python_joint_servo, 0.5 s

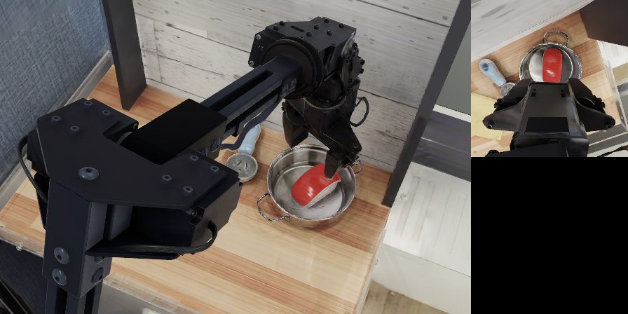R joints -9 26 -2 0 61 15, 376 -68 86, 3 -2 -100, -44 -90 1, 49. Camera 5 -133 617, 52 22 -83, 39 -92 0
arm.servo_j([-0.158, 0.451, -0.034, -0.008, 1.073, 0.254])
arm.gripper.move(0.049)

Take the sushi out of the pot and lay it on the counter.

arm.servo_j([-0.174, 0.546, -0.067, 0.012, 1.038, 0.275])
arm.gripper.move(0.048)
